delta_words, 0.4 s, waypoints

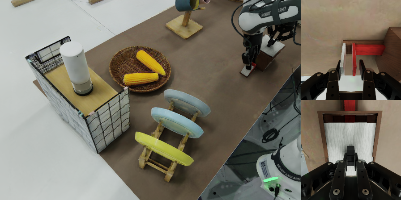R 640 623 812, 2 100 4, -71 -2 71, 16. L 521 672 690, 30 91 -28, 70 -1 72, 39. Camera 732, 6 82 57, 100 -7 0

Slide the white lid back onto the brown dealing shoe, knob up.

R left 13 up 1 near 16 tipnear 2 close 16 L right 0 close 1
